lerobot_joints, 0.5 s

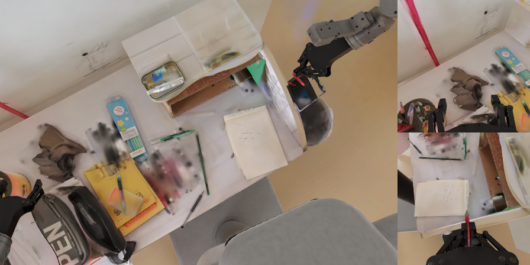R joints 61 73 -79 -84 39 -2 72, 373 -267 214, -4 69 -72, 100 0 -7, 4. L joints 29 32 -46 -112 -13 38 -59, 360 444 221, 76 -28 -59, -36 -93 -1, 72. Camera 173 77 1058, 18 -7 -98, -37 -93 0
{"right_j1.pos": 61.4, "right_j2.pos": 73.0, "right_j3.pos": -79.2, "right_j4.pos": -83.6, "right_j5.pos": 39.0, "right_j6.pos": -1.6, "right_j7.pos": 71.8, "right_grip.pos": 5, "left_j1.pos": 29.3, "left_j2.pos": 31.9, "left_j3.pos": -45.6, "left_j4.pos": -111.6, "left_j5.pos": -12.5, "left_j6.pos": 38.3, "left_j7.pos": -58.8, "left_grip.pos": 100}

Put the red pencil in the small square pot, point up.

{"right_j1.pos": 60.6, "right_j2.pos": 70.4, "right_j3.pos": -83.6, "right_j4.pos": -79.7, "right_j5.pos": 38.9, "right_j6.pos": -5.8, "right_j7.pos": 68.8, "right_grip.pos": 0, "left_j1.pos": 29.3, "left_j2.pos": 31.9, "left_j3.pos": -45.6, "left_j4.pos": -111.6, "left_j5.pos": -12.5, "left_j6.pos": 38.3, "left_j7.pos": -58.8, "left_grip.pos": 100}
